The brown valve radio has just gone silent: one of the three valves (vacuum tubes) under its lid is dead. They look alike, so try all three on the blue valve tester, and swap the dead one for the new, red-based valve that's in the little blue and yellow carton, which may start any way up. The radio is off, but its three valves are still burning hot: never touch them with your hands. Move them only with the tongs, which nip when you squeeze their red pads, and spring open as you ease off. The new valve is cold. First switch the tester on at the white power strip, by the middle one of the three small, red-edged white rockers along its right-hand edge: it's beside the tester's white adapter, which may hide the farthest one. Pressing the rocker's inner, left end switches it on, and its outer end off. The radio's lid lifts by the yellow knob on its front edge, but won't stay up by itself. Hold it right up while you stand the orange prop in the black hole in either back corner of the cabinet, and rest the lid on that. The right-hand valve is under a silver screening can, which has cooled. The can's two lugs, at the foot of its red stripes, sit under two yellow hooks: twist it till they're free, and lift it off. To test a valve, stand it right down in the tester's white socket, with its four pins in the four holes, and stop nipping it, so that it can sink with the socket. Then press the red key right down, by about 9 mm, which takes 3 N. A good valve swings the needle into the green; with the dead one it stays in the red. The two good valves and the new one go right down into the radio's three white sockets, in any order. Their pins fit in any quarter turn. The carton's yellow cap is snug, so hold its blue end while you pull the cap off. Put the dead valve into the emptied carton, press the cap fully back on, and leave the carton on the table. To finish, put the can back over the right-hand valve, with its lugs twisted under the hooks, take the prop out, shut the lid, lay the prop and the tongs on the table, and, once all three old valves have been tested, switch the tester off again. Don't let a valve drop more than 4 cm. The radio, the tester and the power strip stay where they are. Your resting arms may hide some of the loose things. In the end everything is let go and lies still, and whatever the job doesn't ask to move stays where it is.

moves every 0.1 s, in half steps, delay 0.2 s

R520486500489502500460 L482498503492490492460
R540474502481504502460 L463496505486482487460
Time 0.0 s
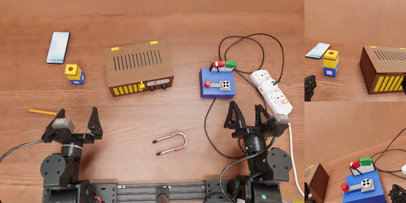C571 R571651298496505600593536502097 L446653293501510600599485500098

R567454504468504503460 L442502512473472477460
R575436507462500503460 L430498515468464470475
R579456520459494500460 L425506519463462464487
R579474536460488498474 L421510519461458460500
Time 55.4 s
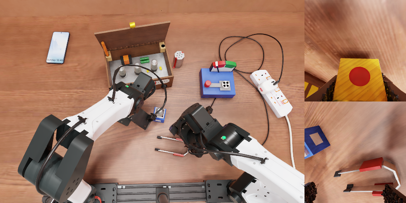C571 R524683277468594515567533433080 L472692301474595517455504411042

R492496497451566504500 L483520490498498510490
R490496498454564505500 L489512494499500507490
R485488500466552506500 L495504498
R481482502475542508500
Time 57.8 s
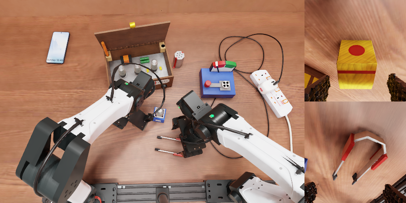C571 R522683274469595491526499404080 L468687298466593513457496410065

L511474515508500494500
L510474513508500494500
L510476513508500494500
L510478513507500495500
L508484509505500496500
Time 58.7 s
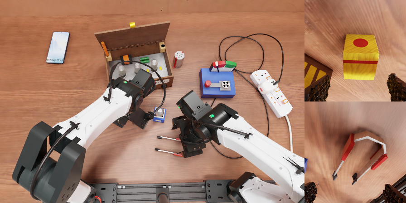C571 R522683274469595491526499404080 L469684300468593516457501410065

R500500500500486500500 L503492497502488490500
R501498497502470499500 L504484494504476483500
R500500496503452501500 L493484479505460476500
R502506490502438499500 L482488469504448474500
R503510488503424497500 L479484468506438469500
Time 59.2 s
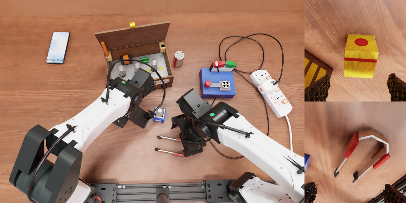C571 R522682274469595490535502407080 L470682300473595516464506407065

R501510487505414496500 L483482470505434467500
R502510488506410498500 L489476479508430464500
R502510490506408498500 L491474480510430463500
R503510488506408498500 L491476480510428463500
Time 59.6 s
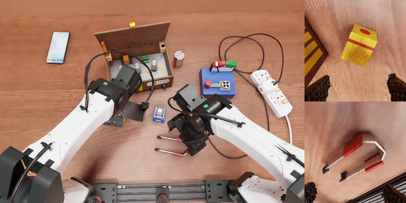C571 R523682273476595480566501425080 L467675298484597518496517402065

R503510488506408498500 L491476480507428462500
R506510489504408498500 L492472486509428461500
R505510491504408498500 L494470492511428460500
R506510493504408498500 L495466493513428460500
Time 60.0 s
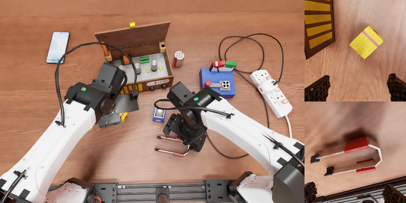C571 R523682272485595474591502458080 L465668297496597525533525409065

R507510491505408496500 L494466496512428458500
R508510492505408496500 L493464499512430458500
R509510492503408497500 L494464501512430458500
R510510493502408495500 L493464499511430456500
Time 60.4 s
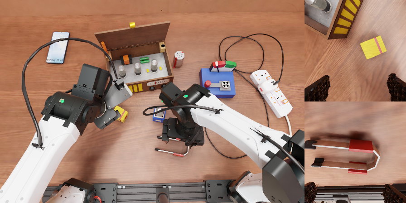C571 R523682271496596472600503499080 L464658297505593537567524430065

R510510493502408495500 L491464500511428456500
R508510494502408495500 L484470498511430460500
R508510494501410493500 L480476498509432466500
R509504496504410494500 L481488497505442472500
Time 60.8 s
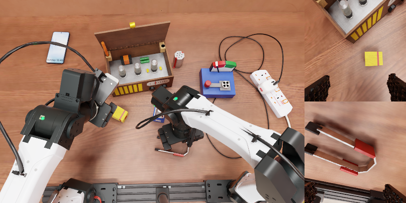C571 R523682270507597475591503540080 L464648297511586550590513458065

R507496497507410497500 L484496498502450475500
R515502494504410494500 L485508500498464486500
R521508489503410492500 L487516501497478493500
R518508490503414492500 L490520502496486500500
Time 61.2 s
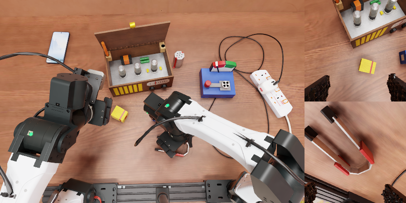C571 R524682269517597483567501574080 L463643296511582557598500481065

R515508494503420492500 L490522502494492502500
R511506495499432494500 L490520502494494502500
R513506494498442494500 L492520501495496504500
R512506493496460495500 L492520501495496504500
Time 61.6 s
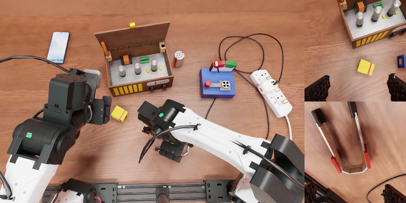C571 R524682269523597492535500594080 L463643296510582557599498485065

R513506490498472494500 L494516502
R512506488498482494500 L496510502
R512506488500488496500 L498504501
R512506488500490496500
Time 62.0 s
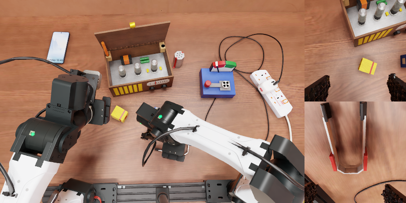C571 R524682270523597494522501597080 L462646296508583555599500486065

R512506486500492496500
R509504490500494496500
R505502496
hold
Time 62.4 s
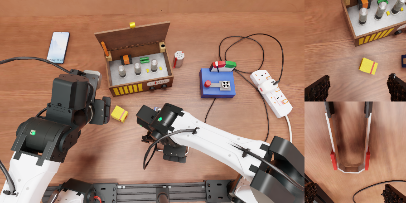C571 R525683269525597494519501598080 L462646296508583555599500487065

hold
hold
hold
hold
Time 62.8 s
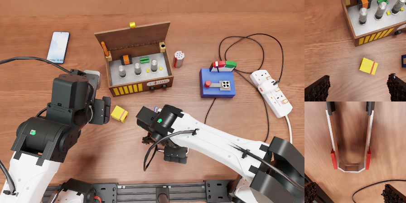C571 R526683269526596495518500598080 L462646297508583555599500487065

R506534498497500497500
R514566496496500495500
R515580495495500493500
R517582493493500490500
R512562497495502493500
R508542499498502496500
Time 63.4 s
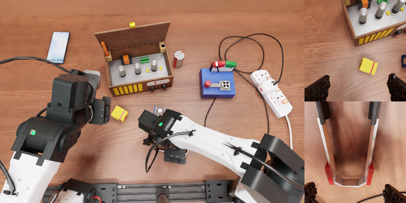C571 R526693269524597496517500598080 L462646297508583555599500487065

R506524499
R508518499496502495500
R508514499495502493500
R506514499496502495500
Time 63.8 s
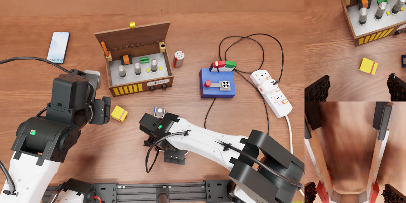C571 R526697269524597497517499598080 L462646297508583555599500487065

R506514499496502495500
R506514499496502495500
R506512498
R502506499
hold
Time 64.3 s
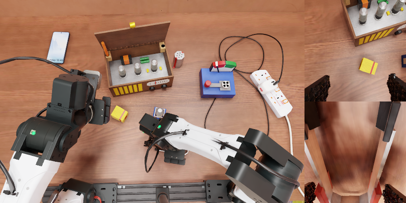C571 R527698268525597495517500599080 L462646297508583555599500487065

hold
hold
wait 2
R501500502500500500460
R501500502500500500460
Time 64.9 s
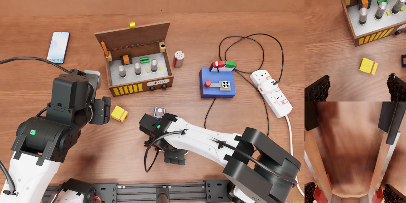C571 R527698268526597495517500598080 L462646297508583555599500487065

R501500502500500500476
R500500500500500500493
R500500500500500500495
R500500500500500500495
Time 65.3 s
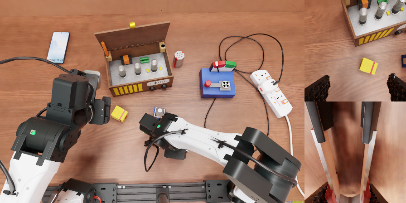C571 R527698268526596495518500598040 L462646297508583555599500487065

R500500500500500500495
R500500500500500500505
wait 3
R487488510504500505500
R473478518507500510500
R474450520507500510500
R472424521509500511500
R508436534506490508500
R537458549505480507500
R565476579503466503500
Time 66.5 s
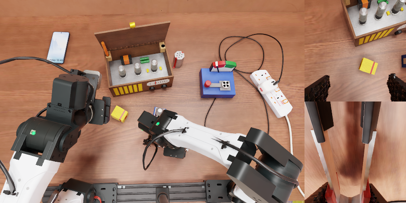C571 R526693270525597495517500598040 L462646297508583555599500487065

R580484594504452500500
R568508577503452497500
R549528553499458494500
R527534521498468494500
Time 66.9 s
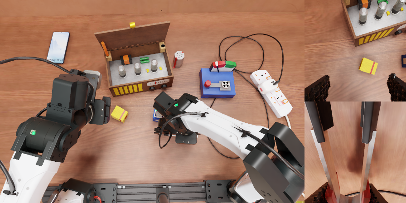C571 R537692284523597499505500600040 L462646297508583555599500487065

R518536505495480493500
R512522497498488494500
R507508497498494496500
R506500498
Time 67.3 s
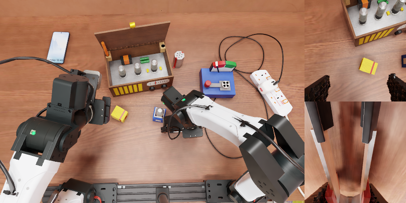C571 R540698286525597501493501600040 L462646297508583555599500487065

R504500500
R504500500
R504500500
R504500500
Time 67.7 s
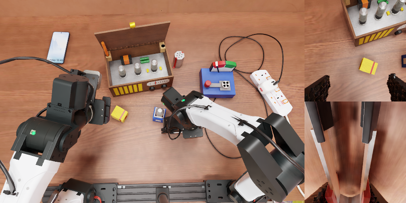C571 R540698286525597501492502600040 L462646297508583555599500487065

hold
hold
hold
hold
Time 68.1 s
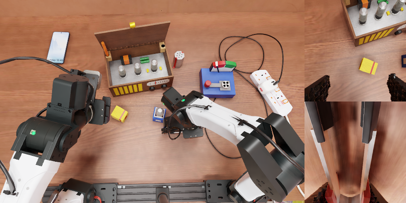C571 R540698287525597501491501600040 L462646297508583555599500487065

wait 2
R490486511506500504540
R480474524510500509540
R480442524512500508521
R478410525513500510500
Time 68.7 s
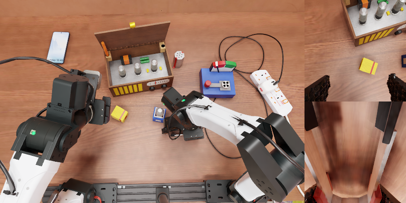C571 R541698287526597501492501600079 L462646297508583555599500487065

R474406525516518517500
R468422522517536523500
R482458503511556521500
R493484488509570520500
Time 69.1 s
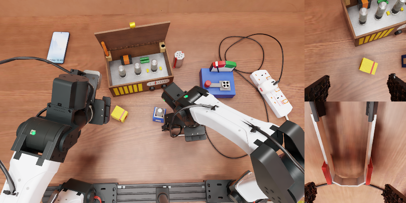C571 R540688288524597503496498600080 L462646297508583555599500487065

R491488489510578522500
R490486491510584522500
R485482496510586522500
R483482496510586522500
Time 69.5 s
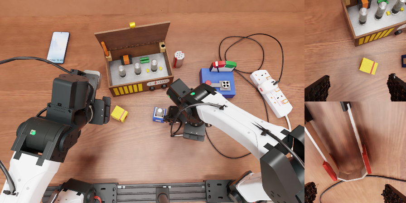C571 R541687287519598499530495595080 L462646297508583555599500487065

R483482496508586523500
R483482496507588521500
R484482498505588522500
R482482499505588522500
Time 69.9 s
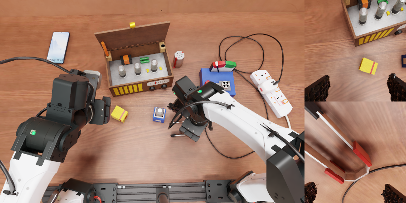C571 R541687286512599496566495575080 L462646297508583555599500487065

R482482499502588521500
R482482499502586521500
R482482499502588521500
R482482499500588520500
